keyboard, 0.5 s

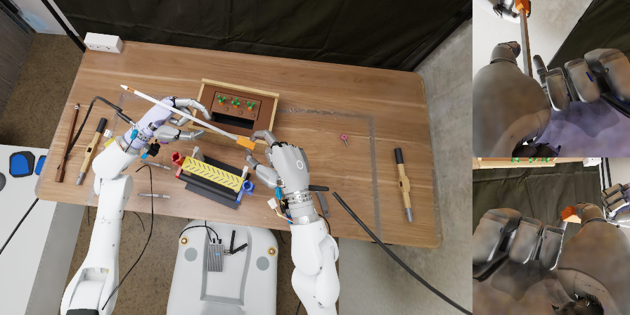R 33 572 189, -63 58 52, -45 27 -85, 17, tips -60 -147 228, -57 -173 229, -30 -142 132, -10 -145 128, 10 -152 121. L -74 533 226, 95 10 -30, 31 -19 93, 25, tips -55 156 214, -54 191 216, -24 158 120, -4 160 116, 15 166 107. Camera 882, 0 96 27, 100 0 0

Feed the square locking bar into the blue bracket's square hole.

R> x17 L> d14 f3 s4 x1
